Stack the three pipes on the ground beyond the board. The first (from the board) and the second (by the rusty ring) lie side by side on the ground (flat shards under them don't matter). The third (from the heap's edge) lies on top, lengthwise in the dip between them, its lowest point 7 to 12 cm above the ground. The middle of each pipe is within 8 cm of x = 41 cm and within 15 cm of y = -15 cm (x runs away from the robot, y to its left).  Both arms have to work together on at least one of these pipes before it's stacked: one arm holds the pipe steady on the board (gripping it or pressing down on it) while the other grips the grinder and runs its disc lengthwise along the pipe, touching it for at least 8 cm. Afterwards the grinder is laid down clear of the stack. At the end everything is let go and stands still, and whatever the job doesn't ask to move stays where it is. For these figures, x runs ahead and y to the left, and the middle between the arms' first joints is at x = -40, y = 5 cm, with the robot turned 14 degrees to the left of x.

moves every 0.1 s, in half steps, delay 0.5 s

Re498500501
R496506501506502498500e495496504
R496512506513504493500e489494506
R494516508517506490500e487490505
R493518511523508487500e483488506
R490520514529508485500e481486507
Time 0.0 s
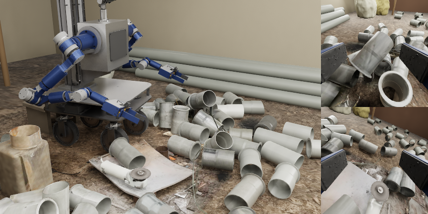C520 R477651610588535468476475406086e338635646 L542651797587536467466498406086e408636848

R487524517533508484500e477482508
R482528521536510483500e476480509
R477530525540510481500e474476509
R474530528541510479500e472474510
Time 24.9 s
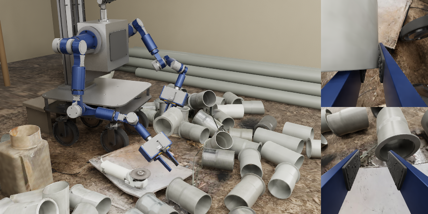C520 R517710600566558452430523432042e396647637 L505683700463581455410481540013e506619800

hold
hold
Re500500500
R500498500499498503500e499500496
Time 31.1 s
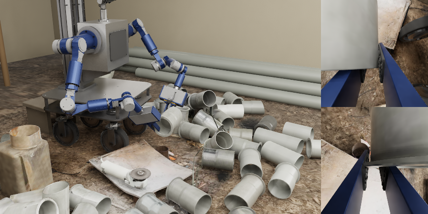C520 R495689669548577543586468461014e392634607 L505683700463581455410480539013e505620800

R502500499496494495490 L510482516503496503514
L522464531e506502521
L531450544e513498531
L534442554
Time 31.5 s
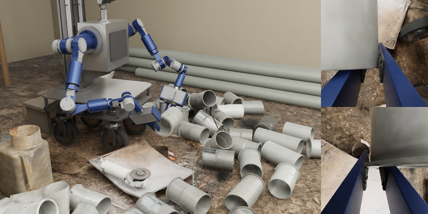C520 R495689669548577543586470458014e392634607 L505683700463581455410482541021e505620800

L528456543
L522468531
L512474515501498502465
L503478503501498502465
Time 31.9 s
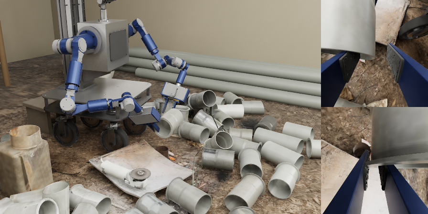C520 R495690668548577542586470458013e392634607 L508678702463581455410482541042e506619802

L500488500500500500487
hold
hold
hold
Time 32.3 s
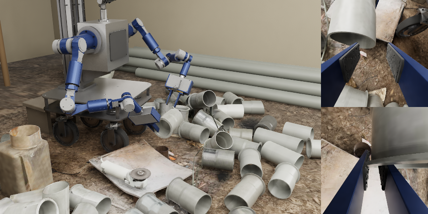C520 R494690668547577542586470459013e392634607 L514667711463581454410483541031e510617808

hold
R509500495503504501490e503500501
R536500481506516500490e509504507
R569498462512530498490e518508515
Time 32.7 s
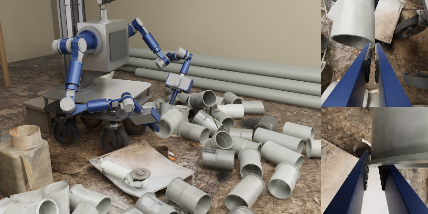C520 R494690669547577542586470459013e392635607 L514665711463581454411483541005e511616808

R598496442521544499490e528512524
R617498422527556499490e536514530
R628500406533564497490e543514536
R624506394537568497490e546512541
R615512387542574500490e552510545
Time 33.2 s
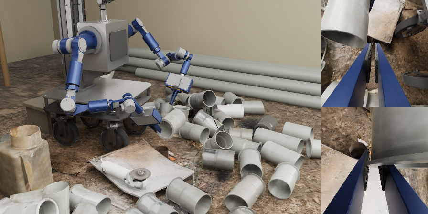C520 R498691667549576542584471454013e393635608 L514665711463581454411483541004e511616808

R599524384547574500490e553506547
R580534391548574498490e554504549
R557548403549574500490e552500550
R538556423547566502490e552496550
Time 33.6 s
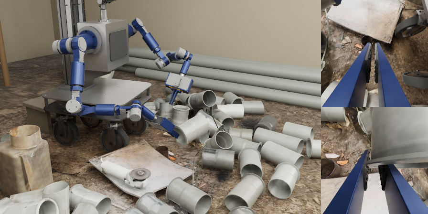C520 R525691647568567530551486415013e401638615 L514665711463581454411483541004e511616808

R522562441546560503490e550492546
R507568466541554502490e542492540
R498564484537548504490e536490536
R492554496531538504490e530492530
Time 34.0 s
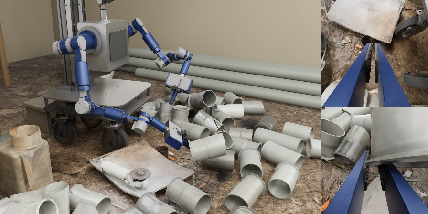C520 R545697622580559508495520402013e412639625 L514665711463581454411483541004e511616808

R495540504520526503490e523492522
R496524506511514502490e513494512
R499506503e504498505
hold
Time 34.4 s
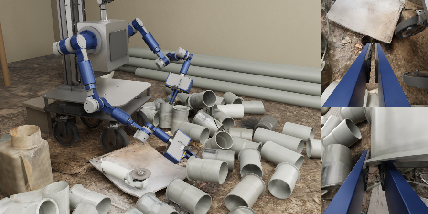C520 R548711611579561492454549426013e422638634 L514665711463581454411483541004e511616808

hold
hold
hold
R498504501
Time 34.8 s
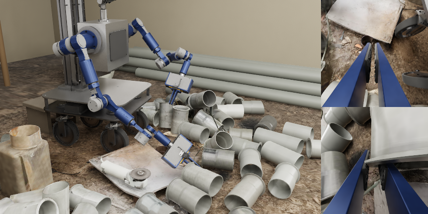C520 R547718611576564487442557442013e426636639 L514665711463581454411483541004e511616808

R496506501
R496508501
R497506499
R496506499
R496506499
R496508501
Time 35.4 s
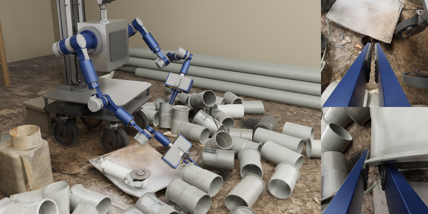C520 R547718611576564487442558442013e426636639 L514665711463581454411483541004e511616808

R496508499
R496506499
R496506499
R496508501
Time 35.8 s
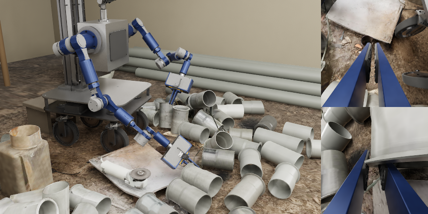C520 R547719612576564487442558443013e426636638 L514665711463581454411483541004e511616808

R496506501
R496506499
R496508499
R496508501
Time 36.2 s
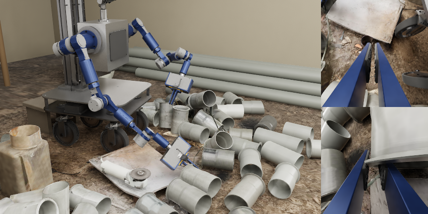C520 R546721612576564487442558442013e426636638 L514665711463581454411483541004e511616808

R496506501
R496506501
R496508501
R494508502
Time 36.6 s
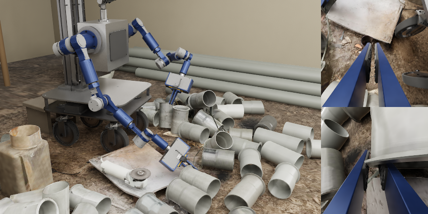C520 R544723611576564487442557442013e426636638 L514665711463581454411483541004e511616808

R496506501
R496508501
R500500500
R500500500
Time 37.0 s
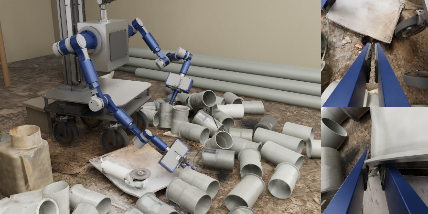C520 R543724611576564487442557442013e427636639 L514665711463581454411483541004e511616808

hold
hold
R500502500500500500522
R498502501500500500522
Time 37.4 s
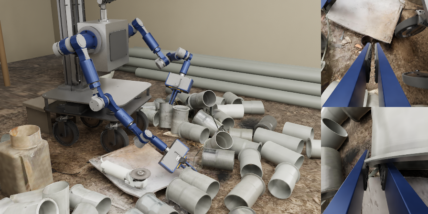C520 R544724611577563486443557442013e428636641 L514665711463581454411483541004e511616808

R498500501500500500510
hold
hold
hold
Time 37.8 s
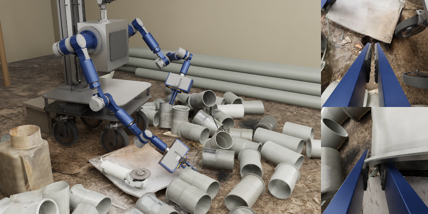C520 R544725611577563487443557441019e428636641 L514665711463581454411483541004e511616808

R496488501
R482480504
R477488502e455526510
R461480503e445534543
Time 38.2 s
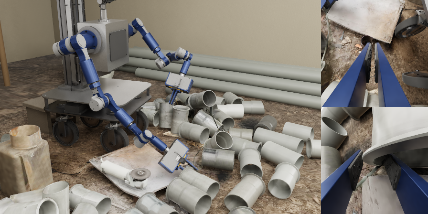C520 R543725612577563487443557441034e427636641 L514665711463581454411483541004e511616808

R447456506
R444444509
R446438509498500501540
R450434509501500502540
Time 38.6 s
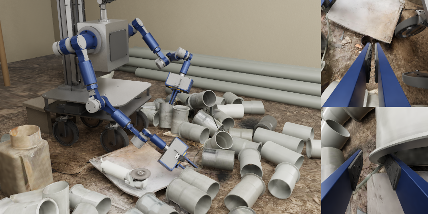C520 R542722612577563487443558442034e421639641 L514665711463581454411483541004e511616808

R473464508501500502528
R492496503498500501512
hold
hold
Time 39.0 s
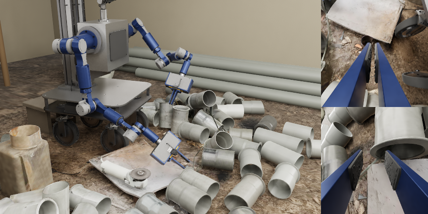C520 R532712613577563487443557441046e409646651 L514665711463581454411483541004e511616808

hold
hold
L501504502503498501500e500500500
L510520509508492499500e497504499
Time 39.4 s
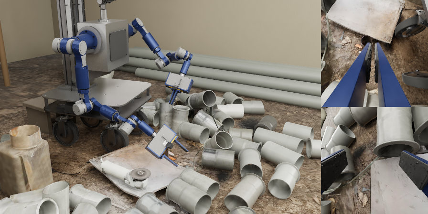C520 R527705614576563486443557441085e404647657 L514665711463581454411483541004e511616808

L520538520515484495500e492510501
L528554530521478493500e490514501
L535564538526474491500e487516500
L542570547530468489500e485520499
L546572552531462485500e482522502
L550568557529458481500e480524505
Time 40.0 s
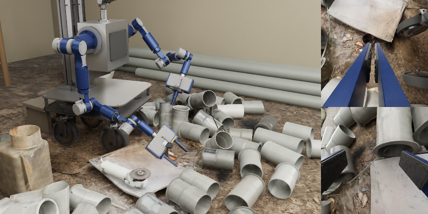C520 R527705614576563486443557441085e404647657 L516667712466583456408482536004e511616809

L554564561528458477500e478526504
L556556561525456476500e477526502
L555544559522456473500e478524504
L553532553517458471500e478524504
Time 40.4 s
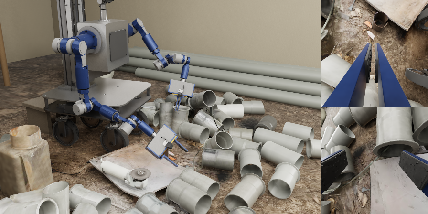C520 R527705614576563486443557441085e404647657 L525681721482593468402484510004e508620809

L547524549513460470500e476524504
L543516544509462471500e478522504
L536506536505468473500e480518503
L529500528504474475500e482516504
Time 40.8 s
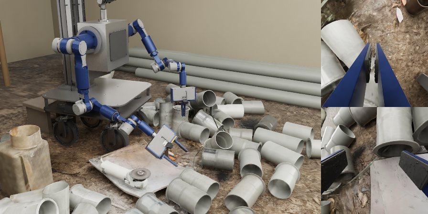C520 R527705614576563486443557441085e404647657 L537694734507599486403503474004e503625810

L523498522501480478500e486512503
L517496513498486484500e489510504
L509498507499492492500e493504498
L503500503e499500498
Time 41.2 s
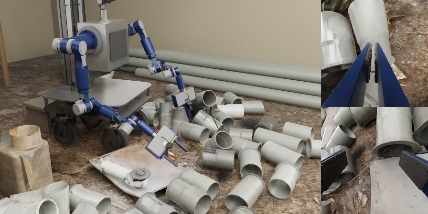C520 R527705614576563486443557441085e404647657 L547699745530595500419526447004e498630811

hold
hold
hold
hold
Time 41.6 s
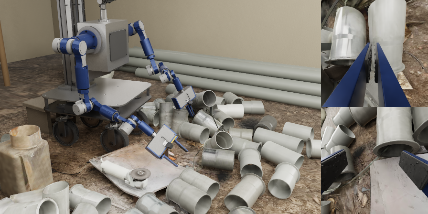C520 R527705614576563486443557441085e404647657 L551698748543590506431537437004e496633811

L510520505500498500500e499500498
L528558518503492501500e498500494
L529562522503492501500e498500494
L513528508e498502501
L503506501
hold
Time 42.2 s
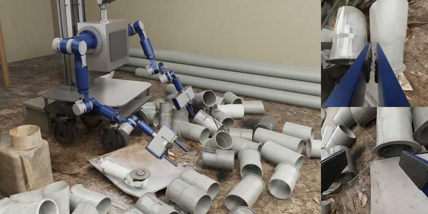C520 R527705614576563486443557441085e404647657 L552698748543590506432537437004e495633811

hold
hold
L500504500
L500508500
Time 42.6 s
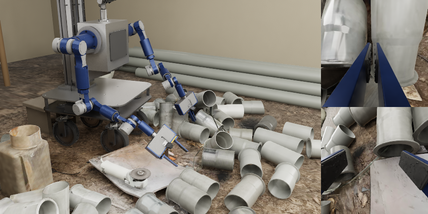C520 R527705614576563486443557441085e404647657 L555709753542590510434538435004e495633811

L500510500e476514492
L499508498e471518489
L497508497
L498510501
L500510500
L500510500
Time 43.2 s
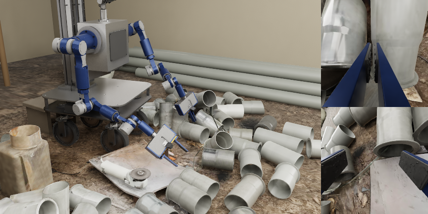C520 R527705614576563486443557441085e404647657 L556709752543590509435538435004e494633810

L500508500e483510493
L500508500e480510492
L497512499
L497510499
